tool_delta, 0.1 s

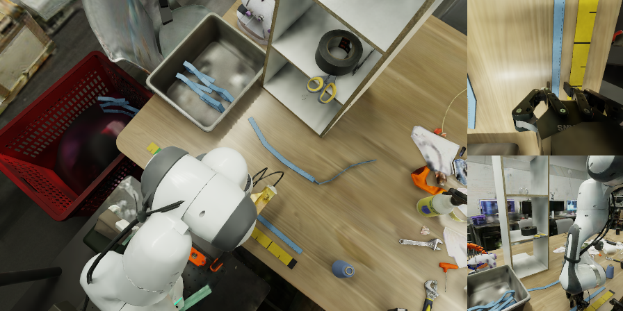R 15 1307 171, 0 100 0, -64 0 -76, 36. Camera 1320, 1 97 24, 100 -1 0

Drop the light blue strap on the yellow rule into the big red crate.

R500500500500500500496
